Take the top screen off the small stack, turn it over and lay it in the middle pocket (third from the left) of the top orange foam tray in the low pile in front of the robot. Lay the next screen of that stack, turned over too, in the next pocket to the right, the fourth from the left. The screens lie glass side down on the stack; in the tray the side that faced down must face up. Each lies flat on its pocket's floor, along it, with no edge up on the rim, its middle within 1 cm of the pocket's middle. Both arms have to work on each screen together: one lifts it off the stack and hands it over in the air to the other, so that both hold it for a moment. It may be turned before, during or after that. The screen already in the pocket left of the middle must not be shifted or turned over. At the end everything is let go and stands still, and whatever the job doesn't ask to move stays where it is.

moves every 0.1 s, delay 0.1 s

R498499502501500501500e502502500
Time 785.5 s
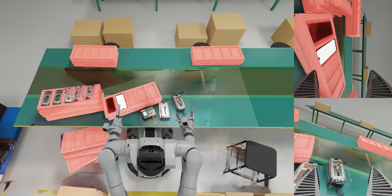C561 R572801394503537593593466511119e541762234 L441801394502538592500408538119e453763230

R491495508503500503500e507506501
R481490517506499507500e514512503
R473488523508498511500e522519506
R467489526508498513500e529523508
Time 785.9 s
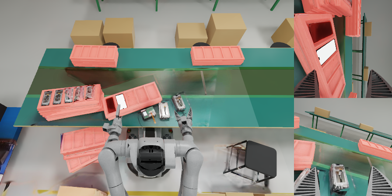C561 R568799398500532595596472509119e545765235 L441801394502538592500408538119e453763230

R461492527507498514500e535526512
R458497526505497515500e540529517
R456505524502496514500e544529522
R456514520499496513500e546528527
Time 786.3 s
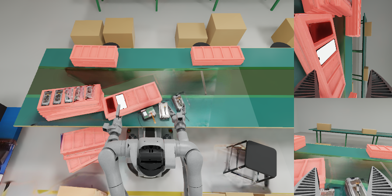C561 R553797409492523597599493509119e559775240 L441801394502538592500408538119e453763230

R458525515496496510500e548525531
R464535510493496506500e548521534
R472543506490497503500e547517537
R481548501489497499500e545513538
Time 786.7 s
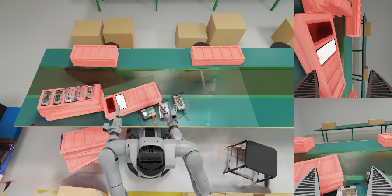C561 R537809413485530594599509512119e577784252 L441801394502538592500408538119e453763230

R491549498489498496500e542508537
R501548496488499494500e537504535
R509543496489499492500e531501532
R513535496492500492500e525498526
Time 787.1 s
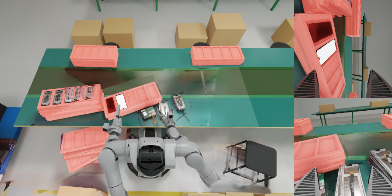C561 R535827412486545588599508512119e592787264 L441801394502538592500408538119e453763230

R513526496494500494500e519497519
R509514498497500496500e511498512
R503505500e504500505
R499502500
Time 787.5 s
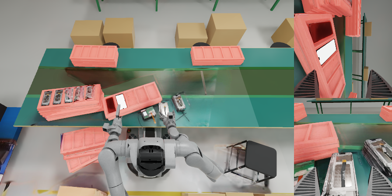C561 R540838410490554584599500511119e599786272 L441801394502538592500408538119e453763230

hold
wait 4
L506499504501501499500e496504502
L521498515505504496500e486514508
L540496529510509492500e473528517
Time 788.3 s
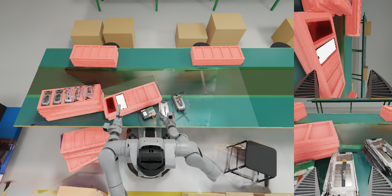C561 R539839410490554584599500512119e599786273 L443801395504537593499407537119e451765232

L557494539514513490500e460539529
L569494543516516490500e451544541
L571498541515517492500e445543553
L566505538513517495500e442538563
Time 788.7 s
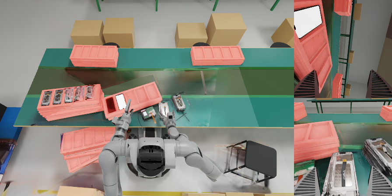C561 R539839410490554584599500512119e599786273 L467800410526517595491402520119e436778244

L554512536512516499500e443529570
L538519534510514503500e447518572
L520522532508511506500e453508568
L504521530507507508500e461499558
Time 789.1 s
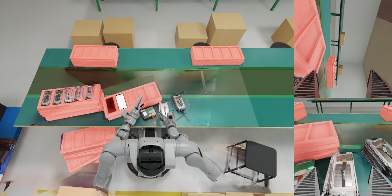C561 R539839410490554584599500512119e599786273 L487805422544503590491401508119e417789266

L495517525506504508500e471495545
L493509517504502505500e483495528
L495502508e493498512
L499500503
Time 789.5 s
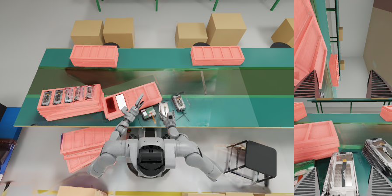C561 R539839410490554584599500512119e599786273 L487812431550501586500400501119e404788284

hold
hold
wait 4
R499503504500500500495
R499507508500500500495
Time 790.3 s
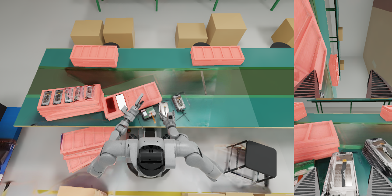C561 R539839410490554584599500512119e599786273 L487812432550500586500400500119e404788285

R498508511500500500490
R498507512500500500490
R498507512500500500490e487509503
R498508511500499500490e487508502
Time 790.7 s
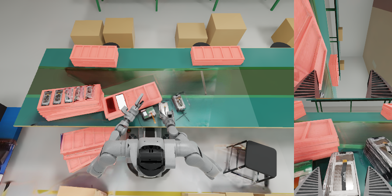C561 R538843414490555583599500512103e597789276 L487812432550500586500400500119e404788285

R500508510501500500490
R503506509501500499490
R500503506500500500494
R500502505
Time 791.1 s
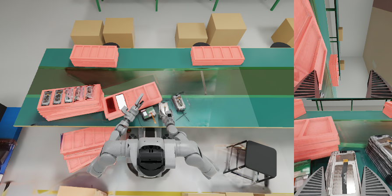C561 R538846417490555583599501512087e594791277 L487812432550500586500400500119e404788285

R499505503
R499505502
R500503503
R500503502
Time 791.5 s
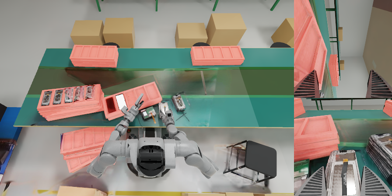C561 R538848418489555583599501512086e593792277 L487812432550500586500400500119e404788285

R500502502
R500501502
hold
R501499501
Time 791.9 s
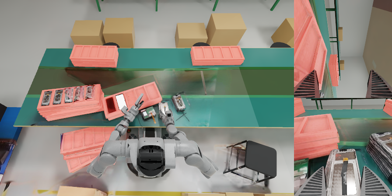C561 R538849418490555583599501512086e593792278 L487812432550500586500400500119e404788285

hold
hold
R501500500501500499495
R500500500501500499495
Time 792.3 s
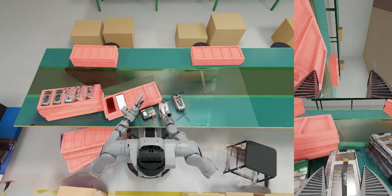C561 R538849418489555583599501512086e593792278 L487812432550500586500400500119e404788285

R499502499500500500490
R500501500500500500490
R500500500500500500490
R500500500500500500490
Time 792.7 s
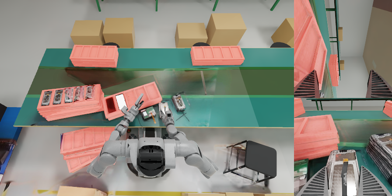C561 R538849418490554583599500512075e593792277 L487812432550500586500400500119e404788285

R500500500500500500495
R500500500500500500495
R500500500500500500495
R500500500500500500505
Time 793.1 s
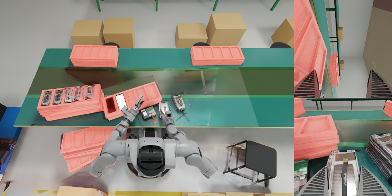C561 R538849418490554583599500512074e593792277 L487812432550500586500400500119e404788285

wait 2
R500494500
R500488500
R500479500500500502500
R500473500499500504500
R499472499499500511500
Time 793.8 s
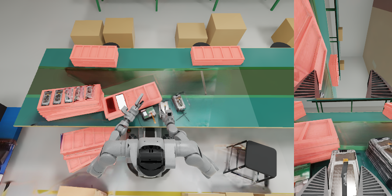C561 R538843419489554583599502512074e594792277 L487812432550500586500400500119e404788285

R498473499499501517500
R497475498499501519500
R495474499499501519500
R494474499498501520500
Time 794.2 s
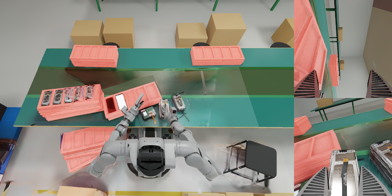C561 R537833419479552583597522511074e596790275 L487812432550500586500400500119e404788285

R493474501498501520500
R491475502499501520500
R489475504499501520500
R488479505499501519500
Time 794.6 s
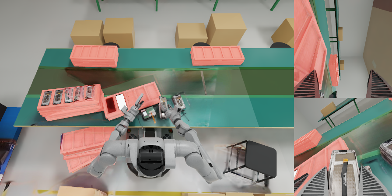C561 R534822419465546582587549509074e595789272 L487812432550500586500400500119e404788285

R485480507499502519500
R482483509499502520500
R480484511500501520500
R477490510499501520500
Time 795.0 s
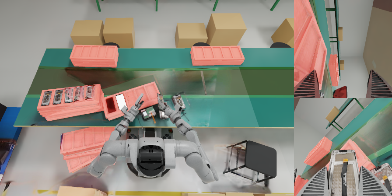C561 R526815421454535581567574506074e589792271 L487812432550500586500400500119e404788285

R476492510499502520500
R475494509499502520500
R475495509499501520500
R476497509499501521500
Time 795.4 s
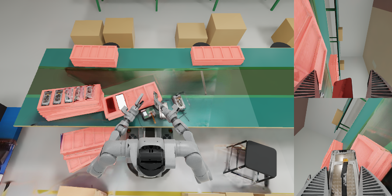C561 R516813424447523581544590504074e580795272 L487812432550500586500400500119e404788285

R476498509499502521500
R476499507499502520500
R479498506499501517500
R486498505499501512500
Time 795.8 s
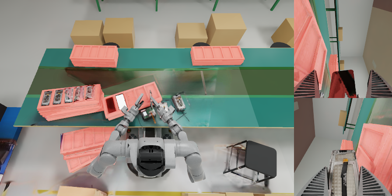C561 R506813426443509582518598502074e570798273 L487812432550500586500400500119e404788285

R488497504500501508500
R488497503500500506500
R489497503500500505500
R491496503500500504500
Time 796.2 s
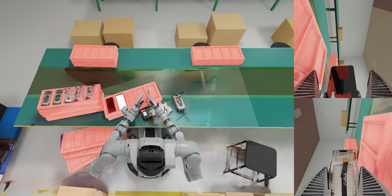C561 R501813427443504582507600500074e566799274 L487812432550500586500400500119e404788285

R492497502500500504500
R493497502500500504500
R494497502500501503500
R495497502501501503500
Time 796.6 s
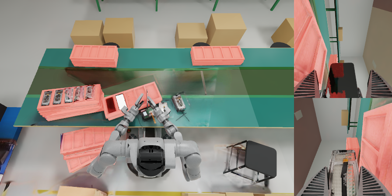C561 R498813427443502582503600500074e563799275 L487812432550500586500400500119e404788285

R494498501
R495499501500500501500
R497497502
R499498502
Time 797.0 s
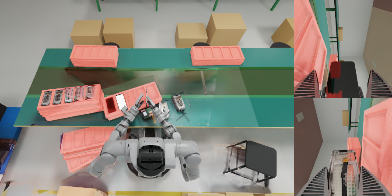C561 R496813427444500583500600500074e562799275 L487812432550500586500400500119e404788285

R499498501
R499498501
R499498501
R499498501
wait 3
L504500503500500500495
L507500505501500500495
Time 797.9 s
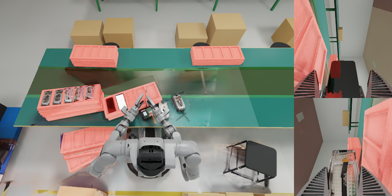C561 R496812428444500583500600500074e562799275 L487812432550500586500400500119e404788285

L507500506501500500490
L505499506501500500490
L504499504501500500490
L504500503500500500490
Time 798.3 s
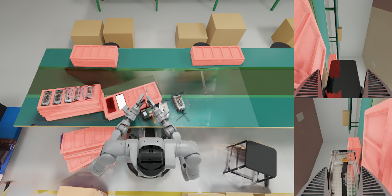C561 R496812428444500583500600500074e562799275 L490812434551499586500400500103e406790288

L505500502500500500490
L505500502500500500490
L505501502500500501493
L504501501
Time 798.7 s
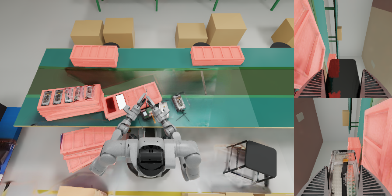C561 R496812428444500583500600500074e562799275 L492812434551499586499400499087e407790288

L502501501500500500490
L501500500500500500495
L501500500500500500490
L501499499500500500490
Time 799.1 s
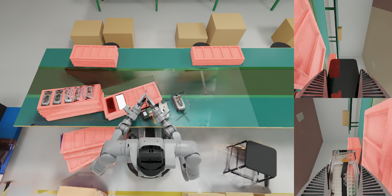C561 R496812428444500583500600500074e562799275 L492812435551499586499400500075e407791289

L501500499500500500490
L501500499500500500495
L501500499500500500495
L501500499500500500495
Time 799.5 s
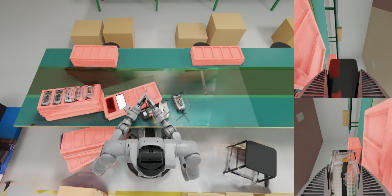C561 R496812428444500583500600500074e562799275 L492812435550499586499400500073e407791289

L501500499500500500505
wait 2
R500501500500500500514
R500501500500500500513
R500501500500500500508
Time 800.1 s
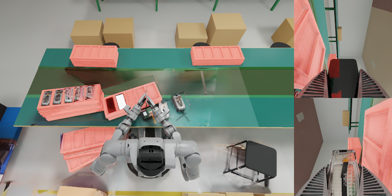C561 R496812428444500583500600500081e562799275 L493812435550499586499400499073e407791289

hold
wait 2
R507500499 L493501502500500504500
R514500499 L487501503500500507500
R521501497500499493500 L483501505499500513500
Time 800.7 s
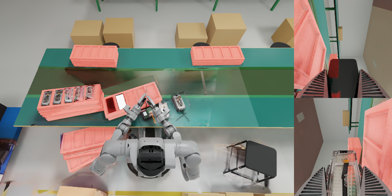C561 R497812428444499583500600501085e563799275 L491813435551501586502400500073e406790289

R521502494501499486500 L483502505498500518500
R521502493501499482500 L482500507499499520500
R521505492501499480500 L483501507499499520500
R520504490501499480500 L483500509499498520500
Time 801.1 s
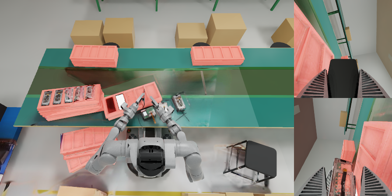C561 R506813427444509582519598502085e570798273 L485815436548517586528404503073e400786290

R519505489501498481500 L483498511499498520500
R519505489501498480500 L484497511499498519500
R519506489501499480500 L484497511499498519500
R518505488501499480500 L486499510499497519500
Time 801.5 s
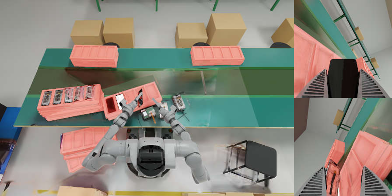C561 R513814424447521582542591504085e578796271 L479816439540531587551414507073e396783294

R519507488501499480500 L487499510499497520500
R518507488501498480500 L487499510499497519500
R518509487501498480500 L486497512499497519500
R518509488501499480500 L487499512499496519500
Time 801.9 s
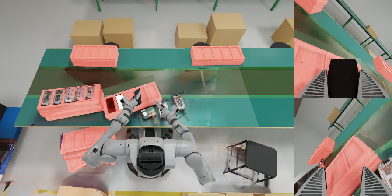C561 R520816420454534582565576506085e585793269 L473818442525543587573432513073e395782302

R518510488501499480500 L487498512500496519500
R517510488501498480500 L487498512499495518500
R516512488501498480500 L486499512499494518500
R515513489501499480500 L487499513500494518500e566547492
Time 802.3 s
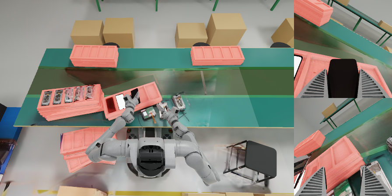C561 R529821415465545582585551508085e592789268 L466821446503551586589459521073e402786313

R512514488501499481500 L492505509498494517500
R512515490501498481500 L497516502495494516500e573533494
R512517490501498481500 L495513504496494516500
R511516494501499480500 L493515507498494514500
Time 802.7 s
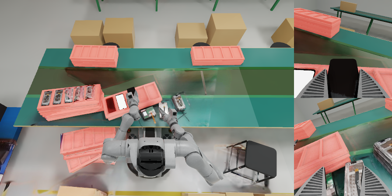C561 R534827411477552583596526510085e595787268 L459822450480550584594486530073e425800312

R509515496501499482500 L489515510499495511500e522504508
R506507500502499488500 L491510507499497506500
R505509501501499494500 L499504503
R504513501500500496500 L499499502
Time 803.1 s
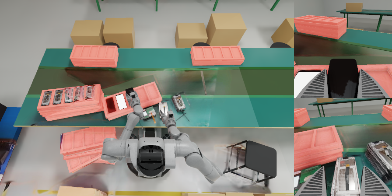C561 R537833409487554583599506512085e596787270 L456827452469549582594500535073e435802314

R504513501e492503496 L499499502e518504491
R504509502501500498500e492502495 L499498502e522505489
R504509500 L505503498
R503508499
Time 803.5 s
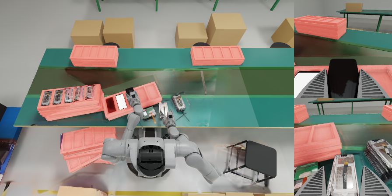C561 R538836410488554583599503512085e595788270 L456827452469548582594500535073e439802312

R502506499500500499500 L498500501
R502506499 Le523503489
R502506499500500498500 L498500500e527503487
R502505500e495502498 L505504497
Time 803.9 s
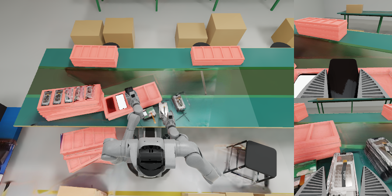C561 R538840410489554583599502512085e595788269 L455826453469548582594500535073e442803311

R502503501e494502498
R502503500 L498500500
R503502500 L498500500e512501494
R503501499 Le511501494
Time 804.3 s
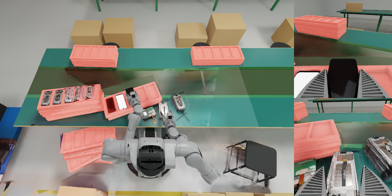C561 R538840410489554583599501512085e593788269 L456827452469549582594499535073e445803310

R502501499
R503500500
R503500500
R502500500
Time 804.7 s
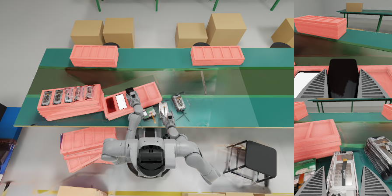C561 R538841410489554583599501512085e593788269 L456827452469548582594500535073e447803309

hold
hold
hold
hold
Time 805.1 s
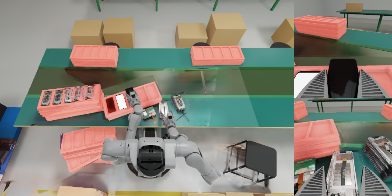C561 R538841410489554583599501512085e593789269 L456827452469548582594500535073e447803308

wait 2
R499503504 L500502499
R497506509 L500504499
R495509511 L500505499
R495508512 L500505499
R495508511500501500500 L500505499e507500494
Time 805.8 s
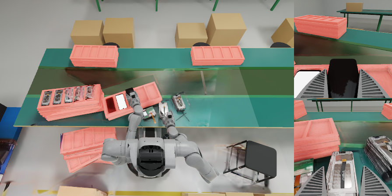C561 R538843413490554583599500512085e592790271 L456828452469549582593500535073e448803308

R495508511 L501505499e508500493
R496509510 L502506498
R497509509 L501505498
R497507507 L500506499
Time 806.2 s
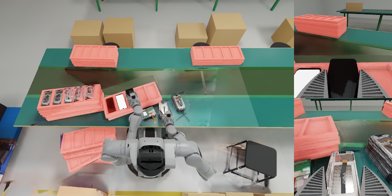C561 R537847417491555583599500511085e589793274 L456830451469548582594500535073e449803306

R497506506 L500506499
R497503504 L500504499
R497502502 L500504499
R497503501 L501505499
